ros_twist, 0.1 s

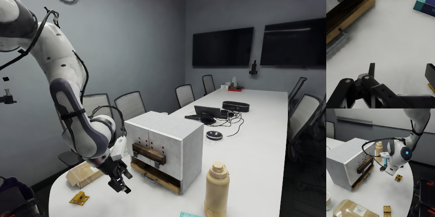R 456 -163 150, 35 -44 -82, -80 -60 -2, 77. Camera 64 -586 664, 81 50 -30, 51 -86 -3

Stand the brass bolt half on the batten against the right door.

twist: {linear: {x: -0.138, y: -0.111, z: -0.073}, angular: {x: 0.33, y: 0.71, z: 0.53}}
gripper: {position: 0.076}
